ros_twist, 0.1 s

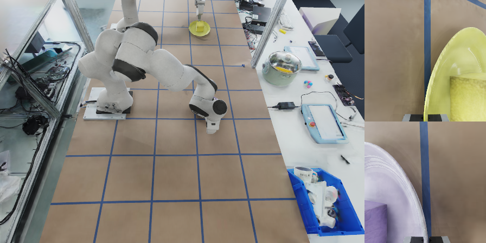R 536 -507 44, -1 40 -92, -4 -92 -40, 4. L 553 507 48, 0 -54 -84, -1 -84 54, 3. Camera 335 -1138 1010, 4 53 -85, 100 -3 3

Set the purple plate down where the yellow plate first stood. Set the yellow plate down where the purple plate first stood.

right_twist: {linear: {x: 0.000, y: -0.004, z: 0.000}, angular: {x: 0.00, y: 0.00, z: 0.00}}
right_gripper: {position: 0.029}
left_twist: {linear: {x: 0.000, y: 0.000, z: 0.000}, angular: {x: 0.00, y: 0.00, z: 0.00}}
left_gripper: {position: 0.028}
